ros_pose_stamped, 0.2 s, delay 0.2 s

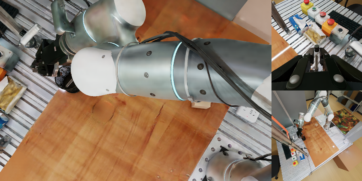R 743 70 219, 52 53 -67, 71 -70 0, 10. Camera 350 87 1069, 10 -15 -98, -84 -55 0
pose: {position: {x: 0.7430, y: 0.0699, z: 0.2185}, orientation: {x: -0.842, y: -0.352, z: -0.377, w: 0.157}}
gripper: {position: 0.0101}

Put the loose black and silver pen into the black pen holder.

pose: {position: {x: 0.7347, y: 0.0645, z: 0.1955}, orientation: {x: -0.843, y: -0.351, z: -0.374, w: 0.159}}
gripper: {position: 0.0002}
